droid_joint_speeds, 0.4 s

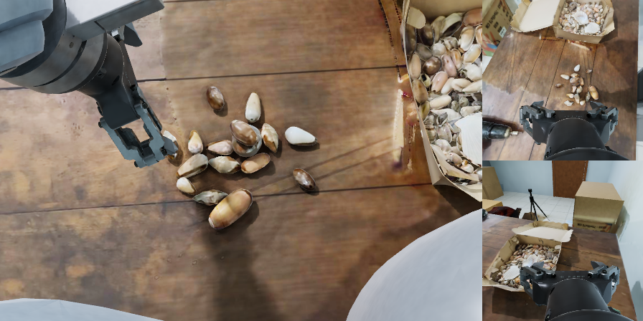R joints -117 70 70 135 24 -29 -31, 298 -340 166, 77 20 -60, 27 -96 2, 103. L joints 114 18 -56 -126 -51 30 22, 328 193 125, 15 -37 -92, -97 -24 -7, 103. Camera 13 200 850, 32 -10 -94, -9 -99 7

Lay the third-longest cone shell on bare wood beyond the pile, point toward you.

[0.00, 0.00, 0.00, 0.00, 0.00, 0.00, 0.00, 0.00, 0.04, 0.82, 0.15, 0.09, -0.33, -0.02, -0.20, 0.00]
